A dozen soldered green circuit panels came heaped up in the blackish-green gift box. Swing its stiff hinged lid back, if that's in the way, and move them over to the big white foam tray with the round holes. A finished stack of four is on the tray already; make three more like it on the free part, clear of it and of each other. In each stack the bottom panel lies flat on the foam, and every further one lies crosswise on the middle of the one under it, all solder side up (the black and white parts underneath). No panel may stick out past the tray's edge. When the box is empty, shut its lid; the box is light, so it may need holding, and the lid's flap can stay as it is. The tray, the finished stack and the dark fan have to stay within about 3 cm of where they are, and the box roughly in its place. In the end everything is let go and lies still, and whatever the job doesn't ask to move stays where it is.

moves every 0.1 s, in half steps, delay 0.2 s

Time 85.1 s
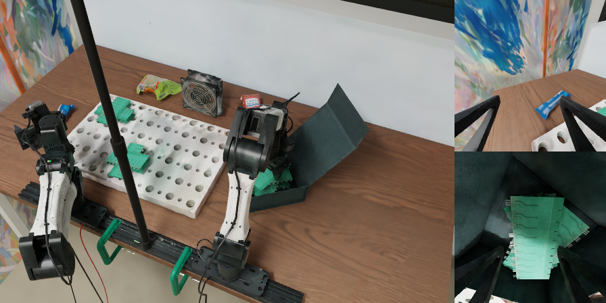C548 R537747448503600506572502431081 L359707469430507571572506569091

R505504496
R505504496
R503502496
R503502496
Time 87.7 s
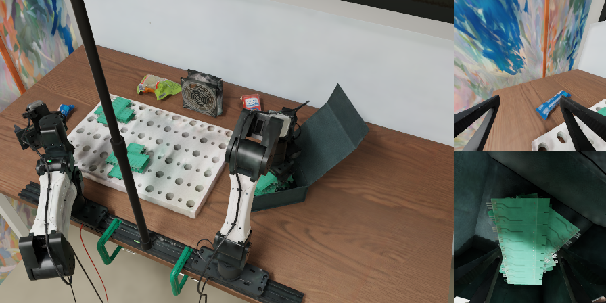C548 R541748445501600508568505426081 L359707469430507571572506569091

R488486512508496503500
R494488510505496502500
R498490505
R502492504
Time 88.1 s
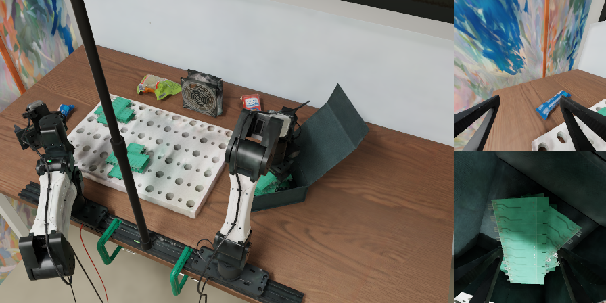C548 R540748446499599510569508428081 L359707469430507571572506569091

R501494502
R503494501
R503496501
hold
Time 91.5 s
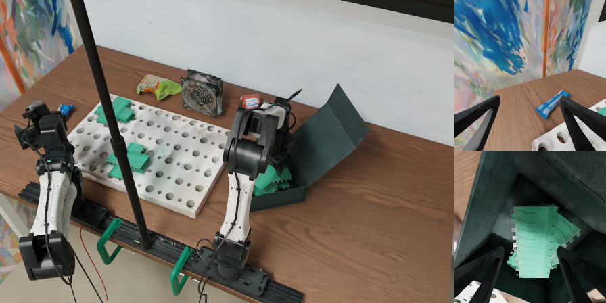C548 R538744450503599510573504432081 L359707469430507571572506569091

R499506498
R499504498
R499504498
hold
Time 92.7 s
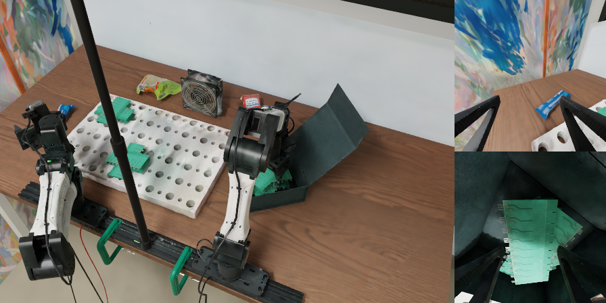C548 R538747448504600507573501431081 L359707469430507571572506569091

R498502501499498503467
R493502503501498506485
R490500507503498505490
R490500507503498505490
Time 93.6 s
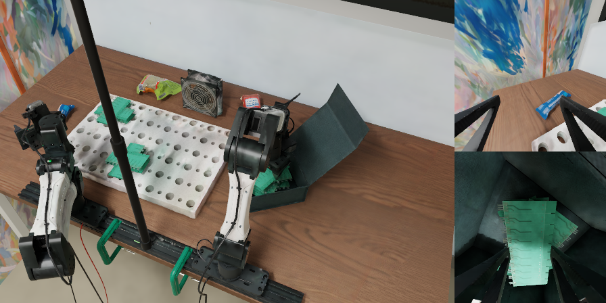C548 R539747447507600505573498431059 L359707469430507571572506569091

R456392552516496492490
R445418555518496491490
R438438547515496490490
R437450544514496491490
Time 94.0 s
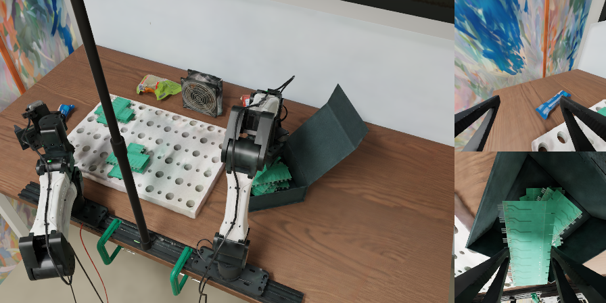C548 R530737450500600501576500435059 L359707469430507571572506569091

R438458545512496492490
R438466545510496493490
R438474545510496493490
R436480542508496494490
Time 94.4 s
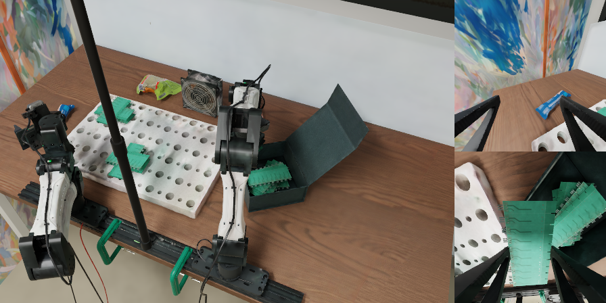C548 R517733456501600504580502440059 L359707469430507571572506569091

R436478542508496494490
R434476543508496494490
R434478543508496494490
R436478542510496493490
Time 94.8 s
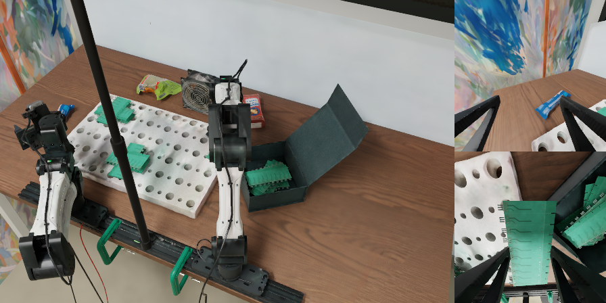C548 R503734462500600505583503445059 L359707469430507571572506569091

R436480542510496493490
R435480540510496493490
R435480540510496493490
R435480540510496493490
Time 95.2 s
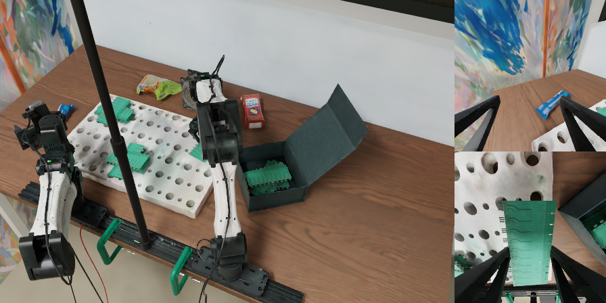C548 R489735467499600505587503450059 L359707469430507571572506569091

R434480543510496493490
R446480539510496493490
R446482539512496492490
R444482540512496492490
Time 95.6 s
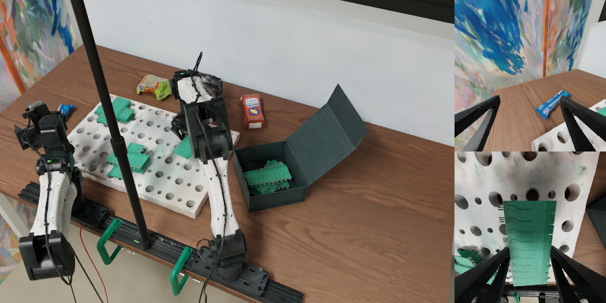C548 R475736471499600505589503455059 L359707469430507571572506569091

R465480533512498492490
R474494534512500492490
R484504536512500492490
R486510540512500492490
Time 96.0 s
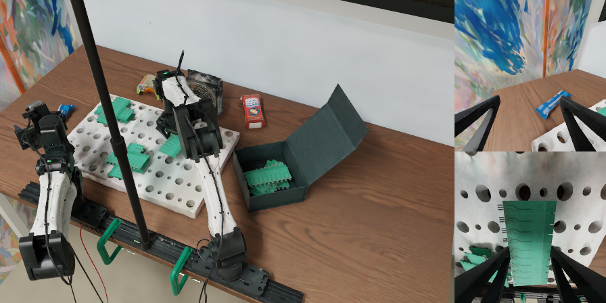C548 R464738475498600505591504460059 L359707469430507571572506569091

R489504532509500491490
R496498533512502492490
R503492534514502493490
R508492531514504493490
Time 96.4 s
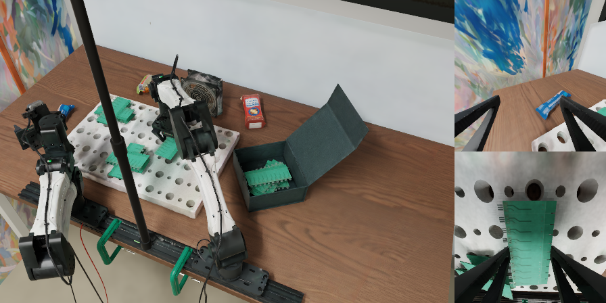C548 R460744477499600504592503461059 L359707469430507571572506569091

R508492531512502492490
R511492528512502492490
R511492528512502492490
R510490526512502492490
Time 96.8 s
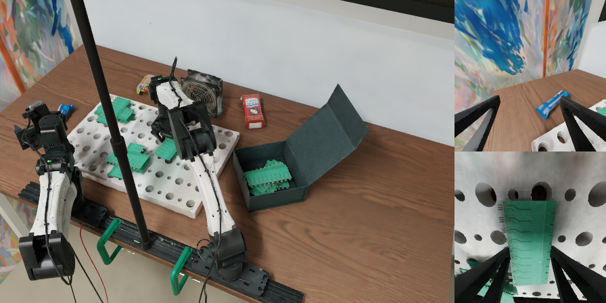C548 R459747478498600504592503461059 L359707469430507571572506569091

R510492526512502492490
R510488526512502492490
R510486526512502492490
R512486525512502492490
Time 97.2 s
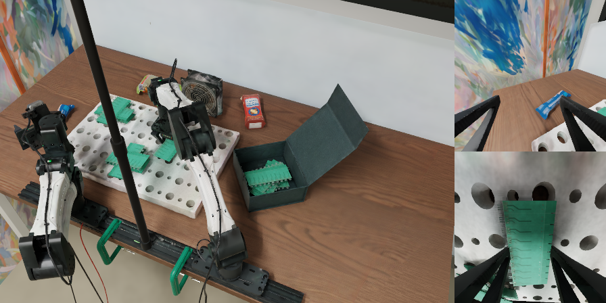C548 R459748479498600504592503461059 L359707469430507571572506569091

R511486523512502492490
R511486523512502492490
R511486523512502492490
R511486519510502493490
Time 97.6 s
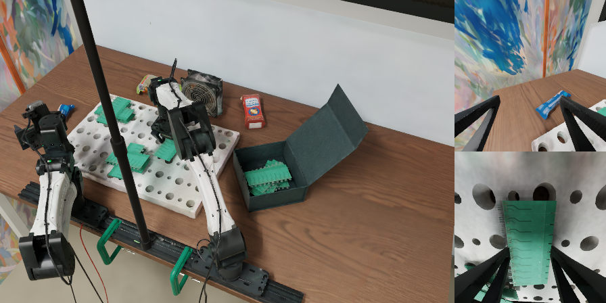C548 R459748480499600505592503460059 L359707469430507571572506569091

R509486514506502495490
R506488508
R504492503
R503496496
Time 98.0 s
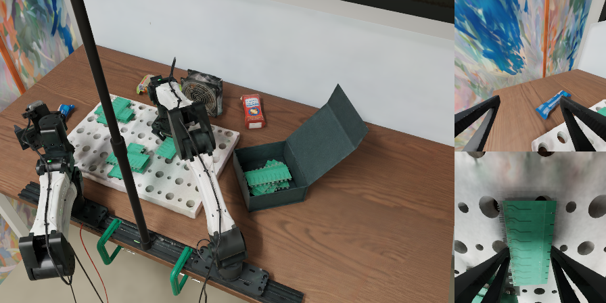C548 R460747482502600509592502460059 L359707469430507571572506569091

R503498496
hold
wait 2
R499498498500500500533
R497498499501500502533
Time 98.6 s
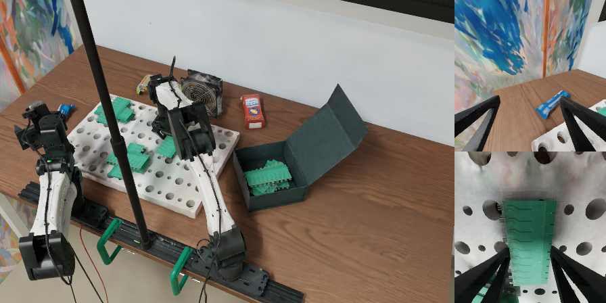C548 R460747483502599510592502460059 L359707469430507571572506569091

R499498498501500502518
hold
R500498496
R500498496
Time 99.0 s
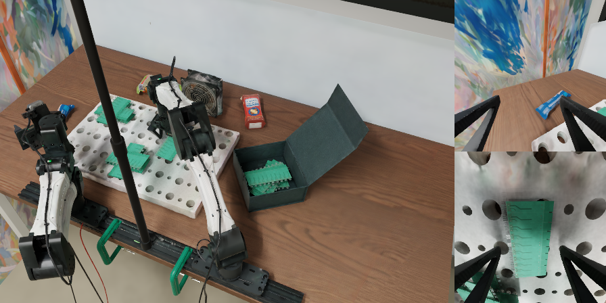C548 R460747483502599510592502460090 L359707469430507571572506569091

R500478496
R499456498
R501428502
R499408512509502505500
R517422503506510504500
R535434494506516504500
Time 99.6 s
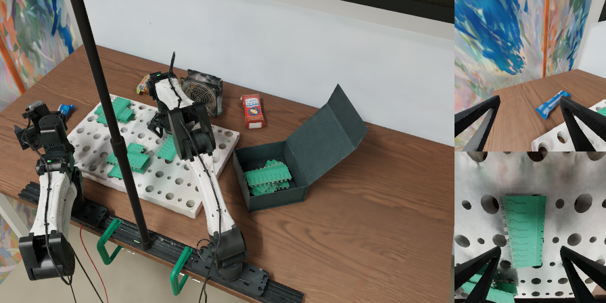C548 R461742480504600506592499460090 L359707469430507571572506569091

R548448490506522504500
R559456485505524502500
R567468479504526503500
R570476475503526501500
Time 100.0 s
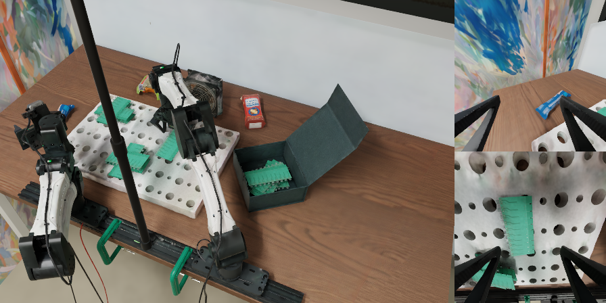C548 R466735478504600506589499454090 L359707469430507571572506569091

R579478471503530501500
R582476472503532501500
R568476476504526500500
R568478476504526498495
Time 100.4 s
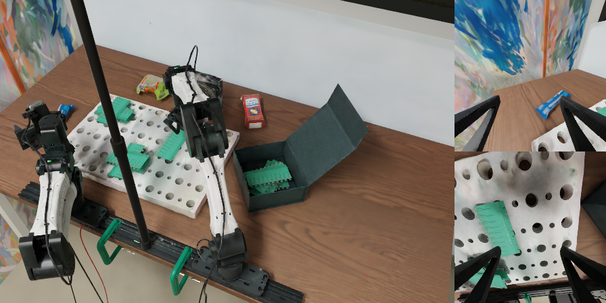C548 R477733472505600503581498442090 L359707469430507571572506569091

R573480472504528498495
R583482469504530498500
R588480471505532496500
R587482469505532496500
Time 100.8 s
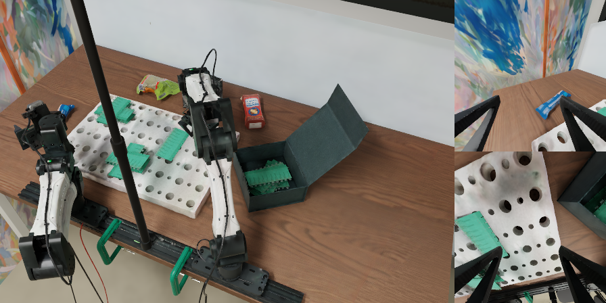C548 R488732467506600501572497431086 L359707469430507571572506569091

R586484467504530494500
R565486478505522496500
R566488480505522496500
R572490474504524494500
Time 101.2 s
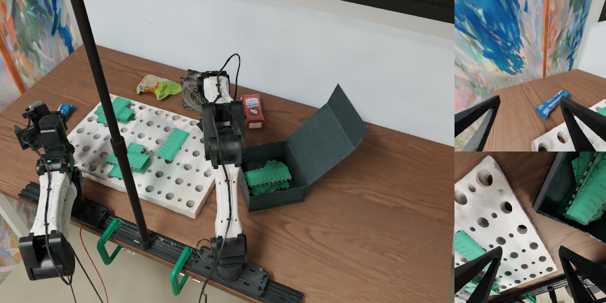C548 R501730461507600500560495420086 L359707469430507571572506569091

R586490466502530495500
R568488476504522494500
R567488477504522494495
R571490473504524494495
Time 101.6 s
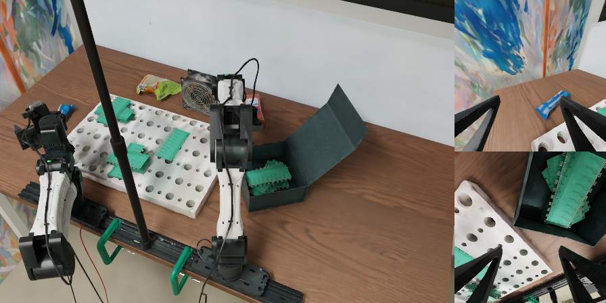C548 R511730456508600498549494413086 L359707469430507571572506569091

R586490466503528492500
R568490474503522492500
R562502477503522492500
R559514476503520492500
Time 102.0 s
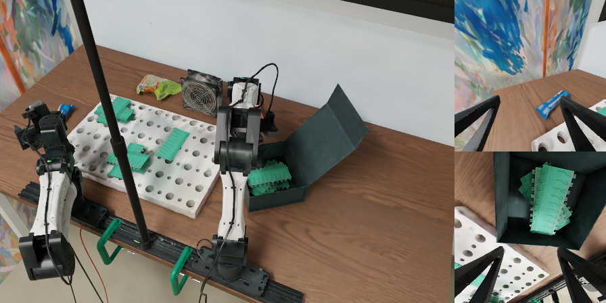C548 R522729451509600496537493407081 L359707469430507571572506569091

R562520472501522493500
R557516475501520493500
R537516485504512494500
R523518491504508494500
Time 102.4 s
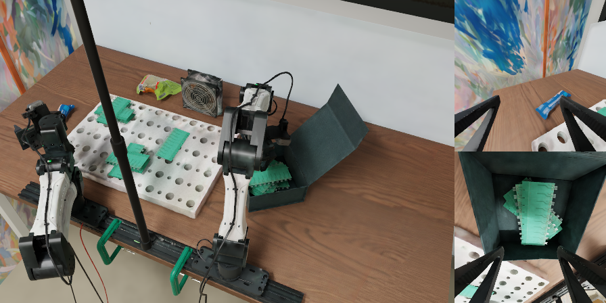C548 R530733448510599495527493404081 L359707469430507571572506569091

R513516494502504495500
R513512496
R513512496
R513514496
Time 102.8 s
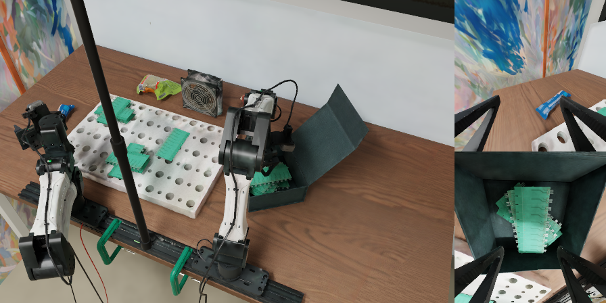C548 R532737447511599496524493403081 L359707469430507571572506569091

R513516496
R513518496
R513514494
R513510494
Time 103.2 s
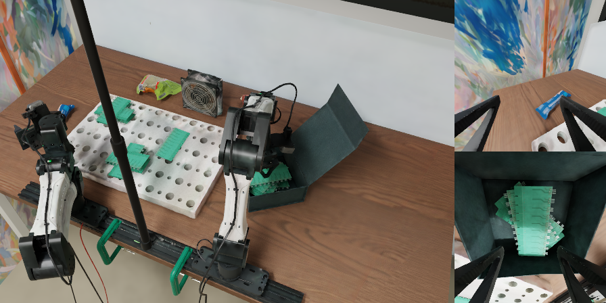C548 R533739447511599497524494403081 L359707469430507571572506569091

R513508494
R513506496
R513506496
R513506496
R509506496
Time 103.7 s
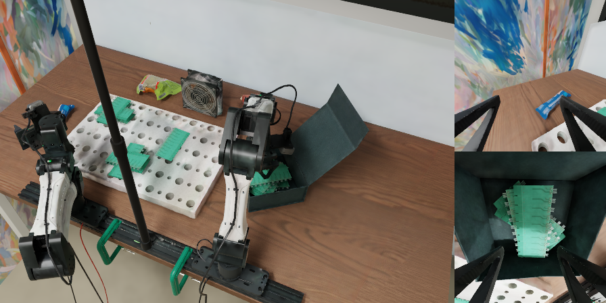C548 R533739447512599497523494403081 L359707469430507571572506569091

R505506497
R504504498
hold
hold
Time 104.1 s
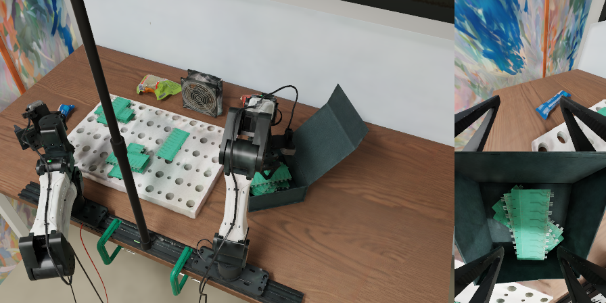C548 R534740446513599497523494403081 L359707469430507571572506569091

hold
hold
hold
hold
hold
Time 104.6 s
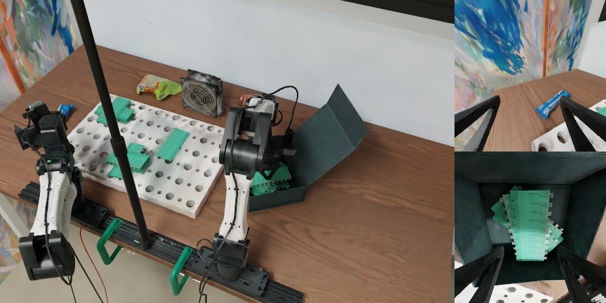C548 R534740446513599496522493403081 L359707469430507571572506569091

hold
R510512502
R520520504
R522526500496500500500
R514520498
R506516499
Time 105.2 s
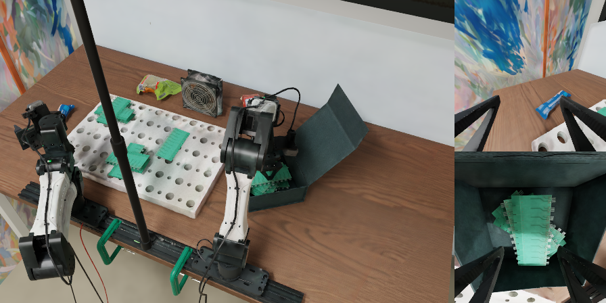C548 R536742447513599497521494402081 L359707469430507571572506569091

R504512503
R503514501
R502518495
R500520496
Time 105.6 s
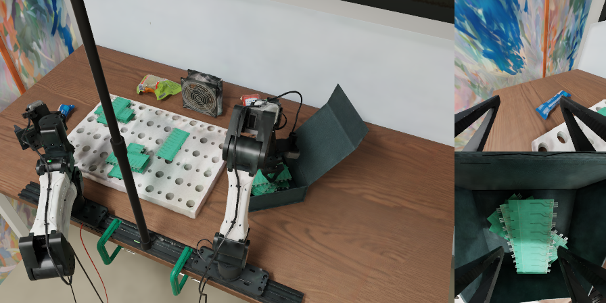C548 R538745447513599496521493402081 L359707469430507571572506569091

R500518496
R500512496
R500504496
hold
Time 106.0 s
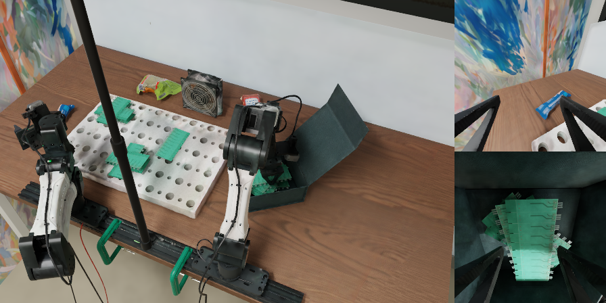C548 R538748447513599495521493402081 L359707469430507571572506569091

hold
hold
R501500497500498500467
R499500498500498500467
R499500498500500500485
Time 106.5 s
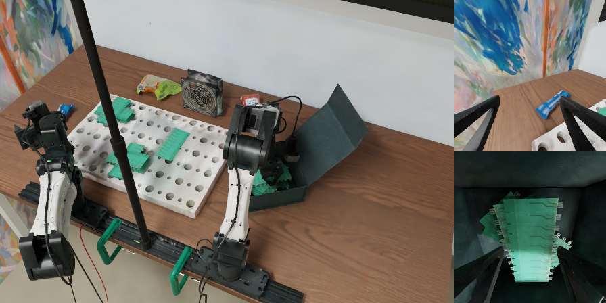C548 R538749447513599495521492403072 L359707469430507571572506569091

R499500498500500500490
R499500498500500500490
R499500498500500500490
R499468498
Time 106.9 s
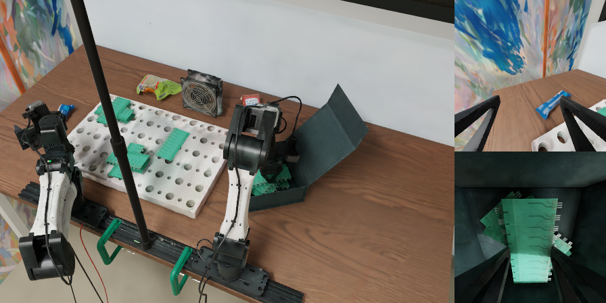C548 R538749447513599495521492403059 L359707469430507571572506569091

R499438498
R487398511
R479364539513500496490
R467380556519484498490
R456414557518470500490
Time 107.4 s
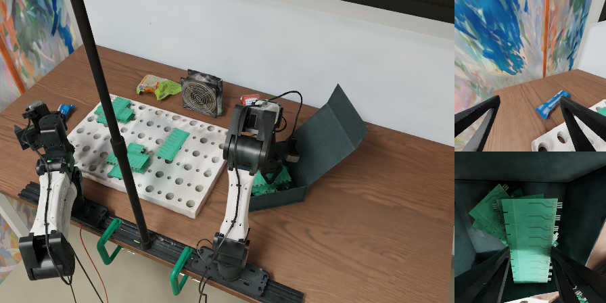C548 R537745442511599487522485404059 L359707469430507571572506569091

R446452546511456504490
R444468540508450507490
R440472542509446509490
R438476541507444510490
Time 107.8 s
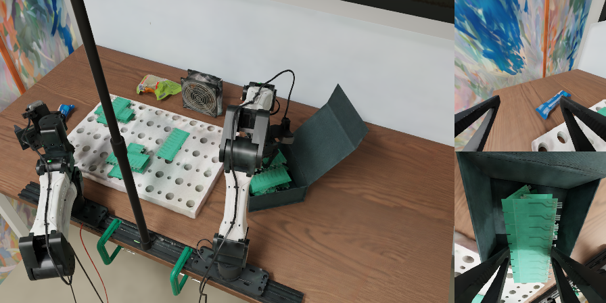C548 R531732448513599492535488407059 L359707469430507571572506569091

R436478542505444511490
R433482541505442511490
R433486541506442513490
R432490539504442513490
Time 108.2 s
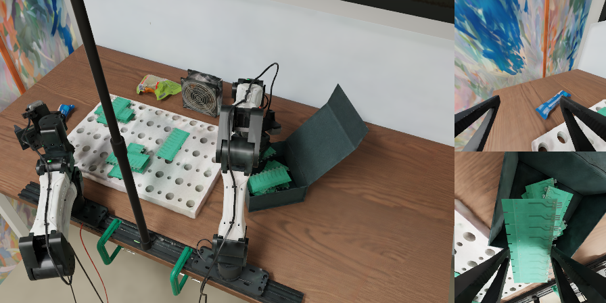C548 R524731452511599496559490420059 L359707469430507571572506569091

R433490541504442513490
R433490541506442513490
R430490540506442513490
R430490538505442511490
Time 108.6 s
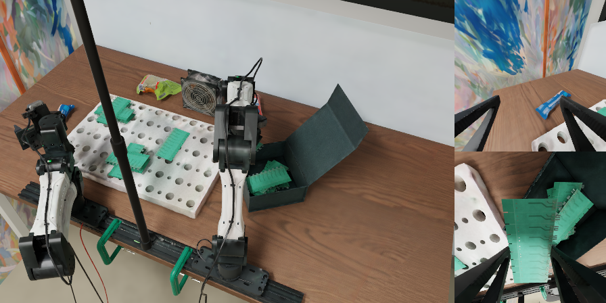C548 R517731455509600498577492437059 L359707469430507571572506569091

R428490539505442511490
R430490538506442513490
R429488536508442512490
R429488536508442512490
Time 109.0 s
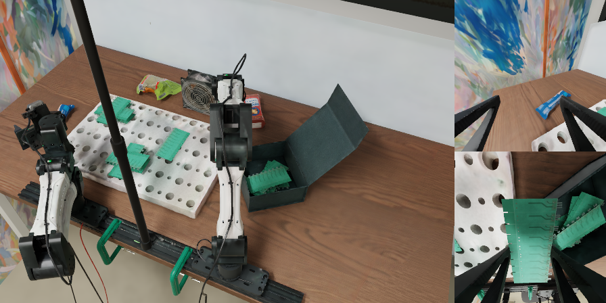C548 R508731459506600500593494464059 L359707469430507571572506569091

R425488538508440512490
R425490538508440512490
R424492536510440511490
R423490534510442511490
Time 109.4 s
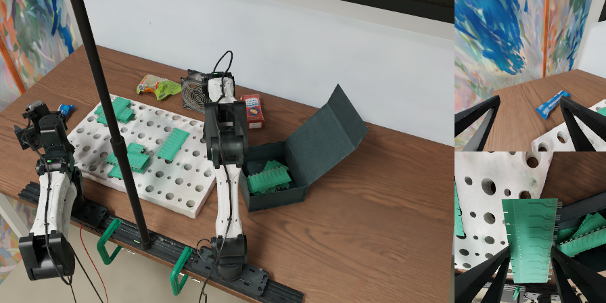C548 R501732462503600501600497491059 L359707469430507571572506569091

R423490534510442511490
R423490534511442513490
R423490534511440513490
R423490533510440511490
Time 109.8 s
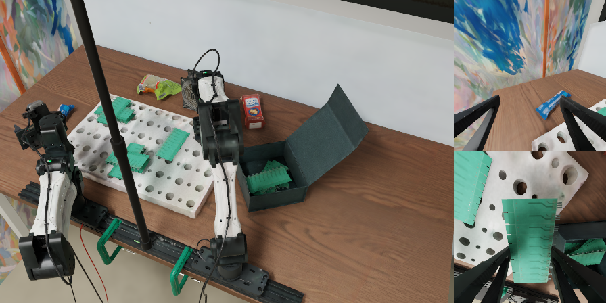C548 R493732466501600503598498519059 L359707469430507571572506569091

R421490534511440510490
R420490532511440510490
R419490530511440510490
R419490530510440511490
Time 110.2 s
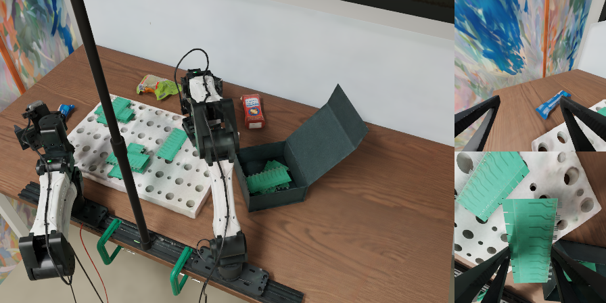C548 R485733469498600506589499546059 L359707469430507571572506569091

R419490530511440513490
R418490528512440512490
R420494527511440510490
R418496528511440510490
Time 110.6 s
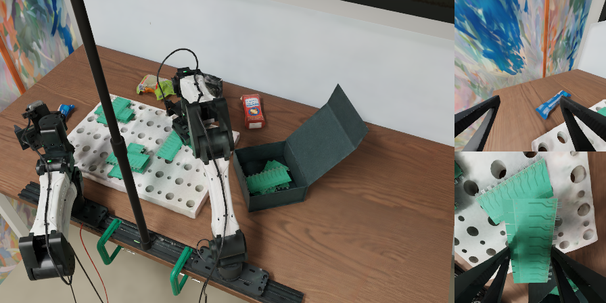C548 R478734472496600508575498566059 L359707469430507571572506569091

R422510531511446510490
R428520530510452511490
R439518525507464510490
R450516520504476509490
